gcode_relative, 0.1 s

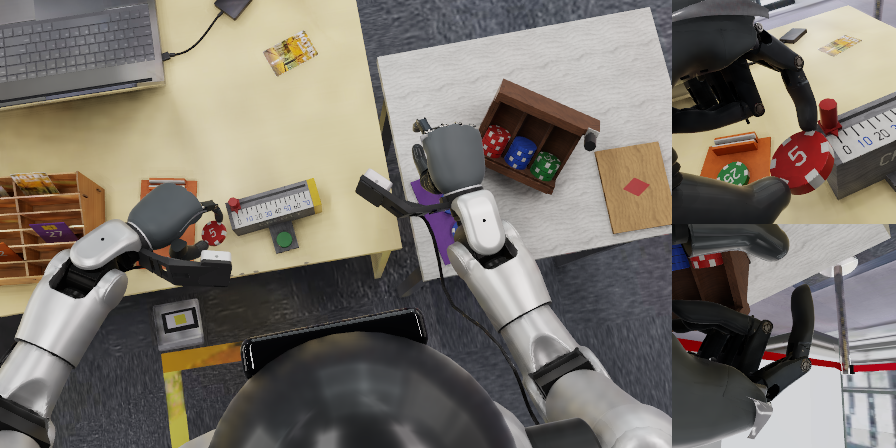R 444 -212 142, 64 11 -76, 77 -9 63, 21, tips 47 115 102, 42 136 120, 16 103 60, 2 115 66, -20 114 63. L 365 132 114, -13 -29 -95, -73 67 -11, 35, tips 57 -112 108, 46 -157 112, 21 -111 51, 1 -118 56, -19 -119 55. Camera 153 -28 1260, 16 -3 -99, -19 -98 0

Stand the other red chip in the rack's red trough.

T1 G91 G1 X-5.5 Y28.9 Z8.2 A0.0 B-1.5 C6.1 S25.3
T2 G91 G1 X-5.3 Y-18.2 Z19.2 A-4.4 B2.3 C-1.7 S15.3
